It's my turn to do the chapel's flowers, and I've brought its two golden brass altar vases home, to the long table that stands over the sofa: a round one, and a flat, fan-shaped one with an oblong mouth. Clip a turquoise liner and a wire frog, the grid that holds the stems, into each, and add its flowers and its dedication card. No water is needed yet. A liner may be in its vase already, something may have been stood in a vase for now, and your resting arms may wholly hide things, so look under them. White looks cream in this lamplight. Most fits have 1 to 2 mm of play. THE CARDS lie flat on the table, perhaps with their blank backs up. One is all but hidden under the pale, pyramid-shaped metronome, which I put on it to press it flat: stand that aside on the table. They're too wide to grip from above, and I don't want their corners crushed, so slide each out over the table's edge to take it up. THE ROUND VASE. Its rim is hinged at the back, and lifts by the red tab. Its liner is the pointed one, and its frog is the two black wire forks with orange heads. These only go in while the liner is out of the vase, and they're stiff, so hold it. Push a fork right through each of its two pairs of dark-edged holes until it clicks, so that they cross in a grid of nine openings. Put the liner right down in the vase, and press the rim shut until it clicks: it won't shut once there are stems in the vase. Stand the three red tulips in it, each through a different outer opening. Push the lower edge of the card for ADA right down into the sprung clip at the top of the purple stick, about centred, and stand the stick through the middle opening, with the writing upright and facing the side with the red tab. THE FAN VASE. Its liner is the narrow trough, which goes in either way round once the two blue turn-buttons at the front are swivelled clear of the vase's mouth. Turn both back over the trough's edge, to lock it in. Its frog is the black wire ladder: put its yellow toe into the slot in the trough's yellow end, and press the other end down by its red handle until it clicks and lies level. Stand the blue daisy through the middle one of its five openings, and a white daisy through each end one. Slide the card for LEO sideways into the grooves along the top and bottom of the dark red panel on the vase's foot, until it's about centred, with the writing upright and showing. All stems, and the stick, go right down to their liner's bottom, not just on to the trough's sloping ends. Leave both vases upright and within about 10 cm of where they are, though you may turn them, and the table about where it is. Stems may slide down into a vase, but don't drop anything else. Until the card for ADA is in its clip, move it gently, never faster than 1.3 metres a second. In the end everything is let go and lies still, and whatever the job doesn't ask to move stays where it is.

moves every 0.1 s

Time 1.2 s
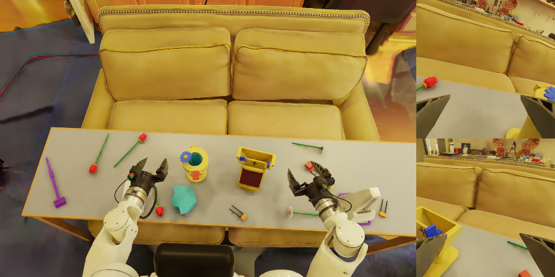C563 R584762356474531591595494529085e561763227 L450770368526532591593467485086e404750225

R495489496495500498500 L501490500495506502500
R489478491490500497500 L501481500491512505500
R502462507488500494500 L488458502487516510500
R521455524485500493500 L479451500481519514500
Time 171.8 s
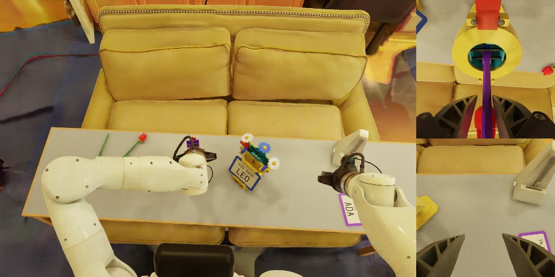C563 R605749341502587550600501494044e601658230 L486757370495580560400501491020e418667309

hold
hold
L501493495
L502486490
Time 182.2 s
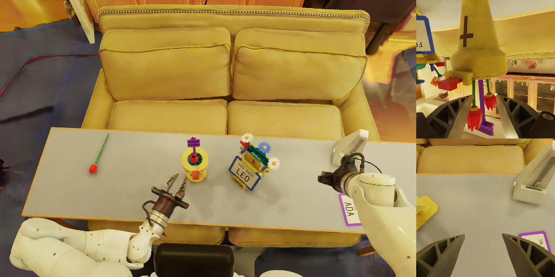C563 R605749341502587550600501494044e601658230 L471769352542509591409497542029e381712278

L443494514473493505500
L445495518477495504500
L439505522480495505500
L439507524483496505500
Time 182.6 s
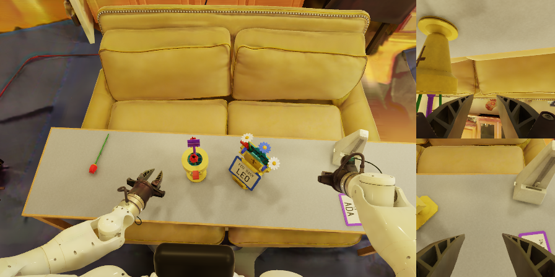C563 R605749341502587550600501494044e601658230 L447773359533545583407503536029e372698252

L436514524484496505500
L434516524485495505500
L433520523486495505500
L434521522486495505500
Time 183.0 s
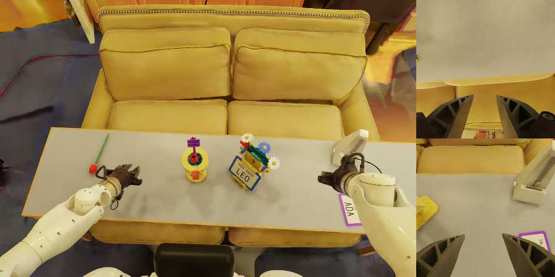C563 R605749341502587550600501494044e601658230 L423782368525566571405503530029e372697251

L434523520486495505500
L434523520487496505500
L433525519487496505500
L432525518487496505500
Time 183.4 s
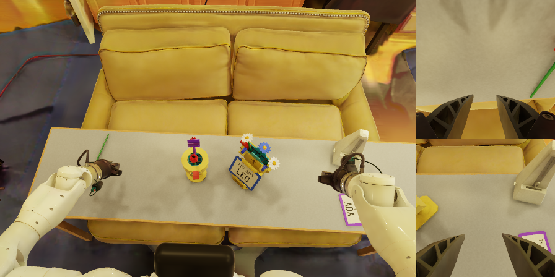C563 R605749341502587550600501494044e601658230 L398793376517581557403502526029e373698262

L434522515488495504500
L437521512488495504500e509513534
L450518508491497504500e509514527
L464511508495496502500
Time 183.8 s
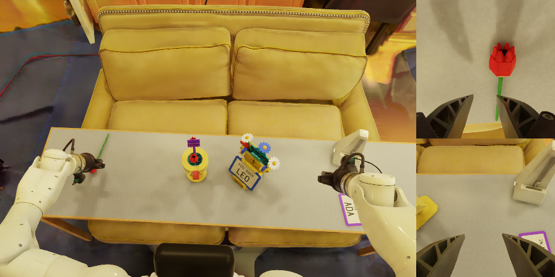C563 R605749341502587550600501494044e601658230 L380801381511588545403501523029e377701274

L480505503497498501500
L492502500
L497501499
hold
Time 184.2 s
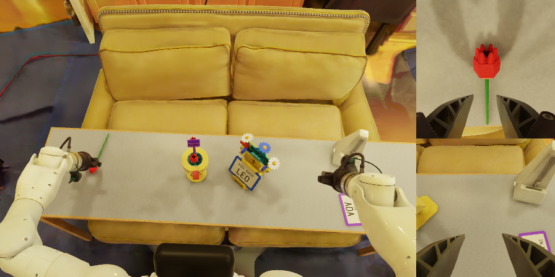C563 R605749341502587550600501494044e601658230 L375802382510590543402500521029e378702278

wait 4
L501507503
L502514507
L502518508
L500519507
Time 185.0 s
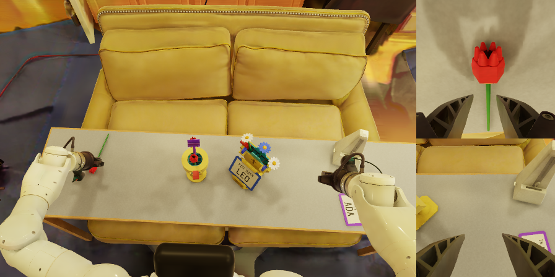C563 R605749341502587550600501494044e601658230 L376807385510590543402500521029e380704282

L499515505
L499510503
L498504502500499500471
L500502500500500500471
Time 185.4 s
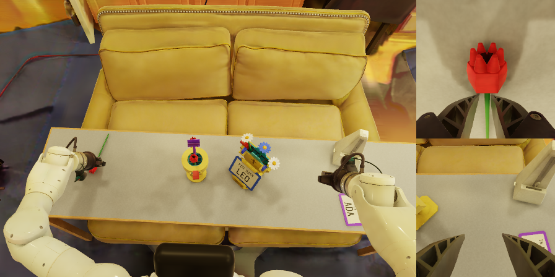C563 R605749341502587550600501494044e601658230 L376810386509590543402500521011e382706284

L500501500500500500484
hold
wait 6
L500491499
L500481499
